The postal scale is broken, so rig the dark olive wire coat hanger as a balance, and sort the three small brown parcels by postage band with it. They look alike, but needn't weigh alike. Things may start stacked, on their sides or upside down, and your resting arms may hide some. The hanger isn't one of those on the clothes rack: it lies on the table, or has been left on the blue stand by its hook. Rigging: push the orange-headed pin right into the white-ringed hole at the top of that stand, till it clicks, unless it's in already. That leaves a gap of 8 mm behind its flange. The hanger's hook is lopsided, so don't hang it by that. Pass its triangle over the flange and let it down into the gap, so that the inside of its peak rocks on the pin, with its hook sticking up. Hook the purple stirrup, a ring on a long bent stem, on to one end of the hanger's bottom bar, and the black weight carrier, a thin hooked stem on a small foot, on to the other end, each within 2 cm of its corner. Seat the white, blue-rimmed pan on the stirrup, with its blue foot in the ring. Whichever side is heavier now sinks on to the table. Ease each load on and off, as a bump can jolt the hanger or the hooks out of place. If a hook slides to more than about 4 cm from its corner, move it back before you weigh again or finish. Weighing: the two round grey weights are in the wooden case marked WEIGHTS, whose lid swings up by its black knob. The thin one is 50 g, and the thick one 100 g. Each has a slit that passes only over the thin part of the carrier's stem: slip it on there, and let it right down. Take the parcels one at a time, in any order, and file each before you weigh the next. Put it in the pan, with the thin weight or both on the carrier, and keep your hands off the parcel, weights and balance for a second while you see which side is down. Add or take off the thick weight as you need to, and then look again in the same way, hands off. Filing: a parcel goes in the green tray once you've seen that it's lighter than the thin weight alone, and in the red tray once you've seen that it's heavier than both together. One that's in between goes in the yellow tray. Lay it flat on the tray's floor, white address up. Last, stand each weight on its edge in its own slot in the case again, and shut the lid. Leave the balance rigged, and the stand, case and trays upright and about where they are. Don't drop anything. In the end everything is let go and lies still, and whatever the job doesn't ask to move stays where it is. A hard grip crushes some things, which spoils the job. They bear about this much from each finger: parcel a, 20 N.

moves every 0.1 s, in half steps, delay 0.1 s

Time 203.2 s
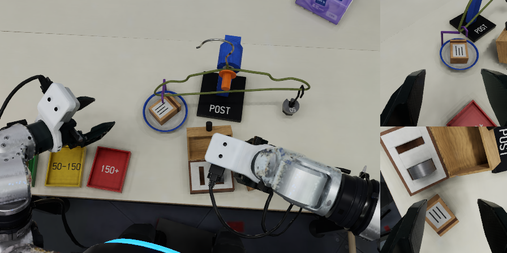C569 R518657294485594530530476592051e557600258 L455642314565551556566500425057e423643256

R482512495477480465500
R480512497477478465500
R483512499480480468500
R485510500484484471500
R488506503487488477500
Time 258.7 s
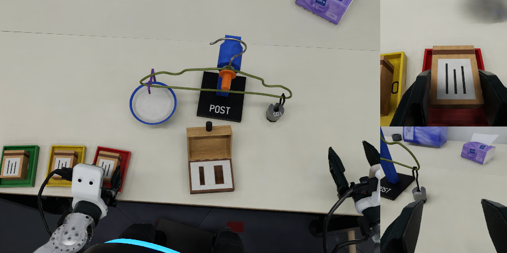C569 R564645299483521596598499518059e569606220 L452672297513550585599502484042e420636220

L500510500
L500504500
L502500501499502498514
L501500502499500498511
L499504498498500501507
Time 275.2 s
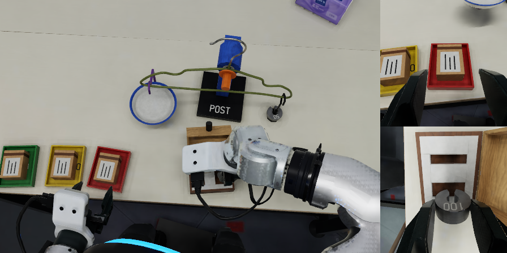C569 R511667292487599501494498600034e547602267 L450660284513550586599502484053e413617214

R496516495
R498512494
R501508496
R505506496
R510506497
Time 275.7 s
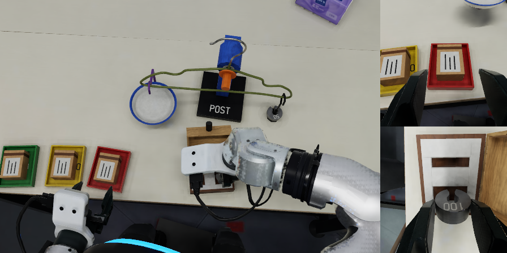C569 R510668291487599500494499600034e547603267 L450660284513550586599502484053e413617214

R510506497
R505504496
R501508496499500496490
R499510496500500494490
R498510494498500494490
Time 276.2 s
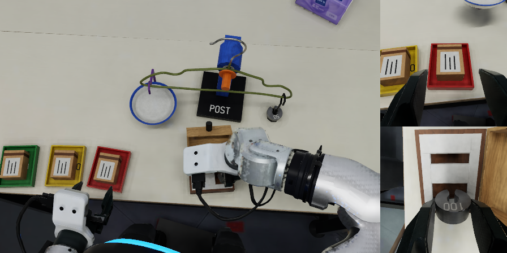C569 R511668291488599501494499600034e548603267 L450660284513550586599502484053e413617214

R498510494
R498510494
R498510494
R498510494
R498510494
R498510494
R499510496
R496504495
R492498494499498504490
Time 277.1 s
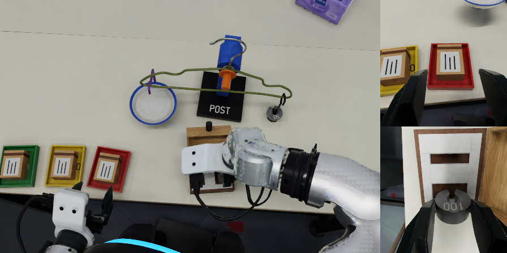C569 R511668291490599500494499600034e547603268 L450660284513550586599502484053e413617214

R488492493498498507490
R486486494498500509490
R490488493497500505490
R492494494
R496504495
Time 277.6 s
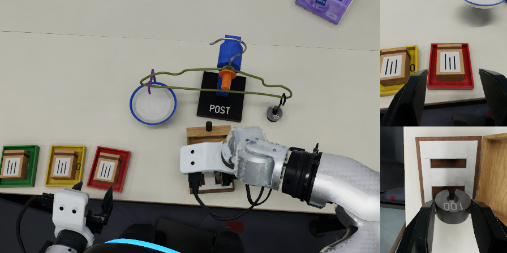C569 R510667292487599501494498600034e547603268 L450660284513550586599502484053e413617214

R496512495
R496514495
R498514494
R499508496
R505506496
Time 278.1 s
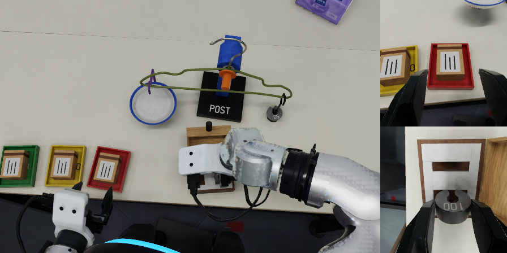C569 R509668291487599500494499600034e546603268 L450660284513550586599502484053e413617214

R510506497
R510506497
R505504496
R501508496499500498490
R499510496498500494490
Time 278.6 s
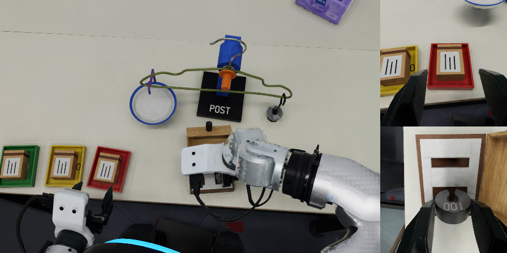C569 R510668291487599501494499600034e547603267 L450660284513550586599502484053e413617214

R499510496498500494490
R499506498
R502504499
R502504499
R502504499
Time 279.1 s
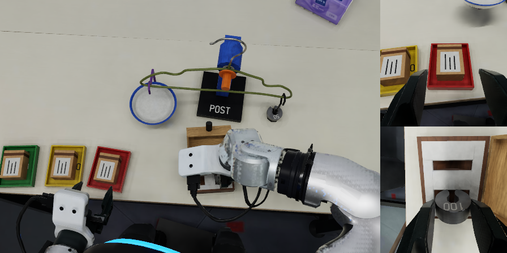C569 R509669291489599500493499600034e546604268 L450660284513550586599502484053e413617214

R502504499
R502504499
R502504499
R502506499500502485490
R502508499502502470490
R501510498500502465490
R501510496501502468490
R503508497499502482490
R503504497498502492490
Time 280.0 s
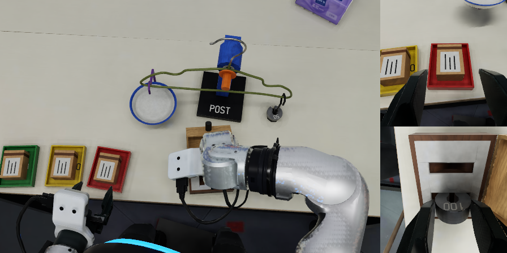C569 R509671291508600502493498600034e537604272 L450660284513550586599502484053e413617214

R503502497498502499514
R503502497498502499512
R503502495498502499509
R500502494
R501500496
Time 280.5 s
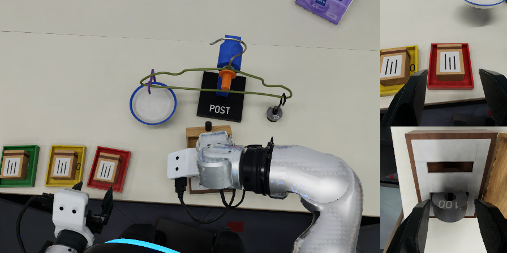C569 R509671291511599502493499600044e535604273 L450660284513550586599502484053e413617214

R501500496
hold
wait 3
R498474501
R496446499502502501500
R499444498507508510512
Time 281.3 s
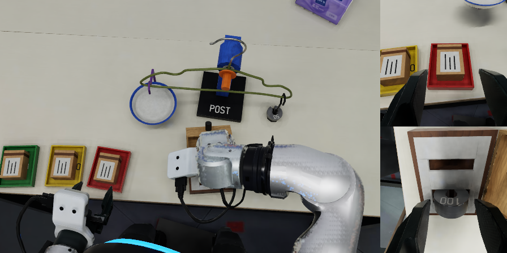C569 R510670291511599501494499600045e535603273 L450660284513550586599502484053e413617214

R507458494511514518512
R513474496515520525507
R514482498520520527500
R515484500523522529500
R515482502525522530500
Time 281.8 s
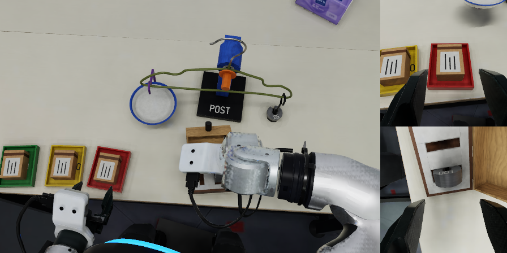C569 R513662291498599511509490599056e547602267 L450660284513550586599502484053e413617214

R516480504526524532500
R516478506526524532500
R513478509528524532500e550516442
R513478509527522530500e545508439
R510484507525522530500
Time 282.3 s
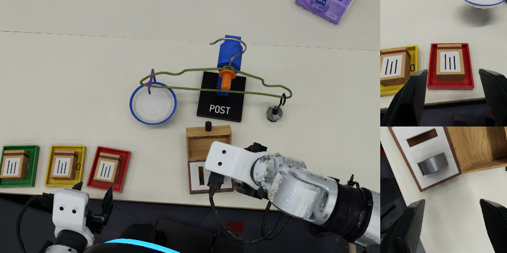C569 R519659291483595528531478593056e559608256 L450660284513550586599502484053e413617214

R510488507523520531500
R512488513525520528500
R513486515525520528500
R509490516522518525500
R509490518521516523500
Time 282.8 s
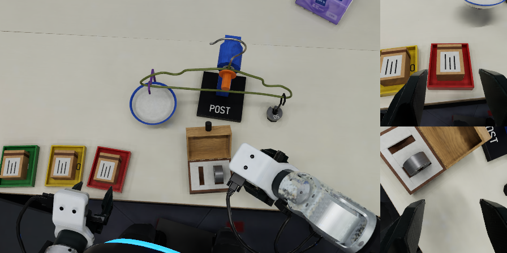C569 R524658292472584546552473581056e566611242 L450660284513550586599502484053e413617214

R508492521521514521500
R514494521520516519500
R517496524520516517500
R519500524517516516500
R520502526517516516500
